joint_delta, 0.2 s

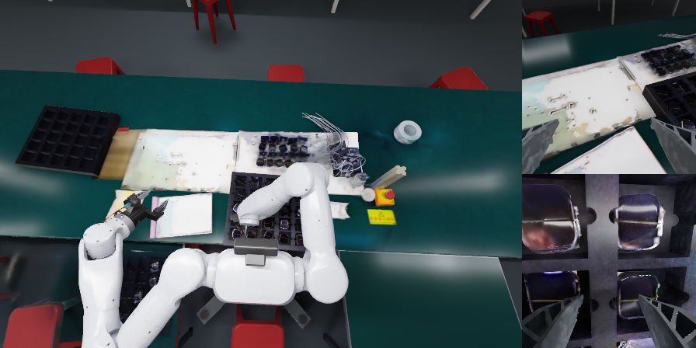R joints 14 -98 -49 -112 18 16 24, 207 74 56, 1 18 -98, 3 98 18, 49. L joints -1 55 6 -127 -63 24 -45, 247 403 316, 75 -32 -59, -37 -93 3, 83. Camera 41 -3 1231, 33 0 -94, 4 -100 1

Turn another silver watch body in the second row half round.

R509508505489501500504501
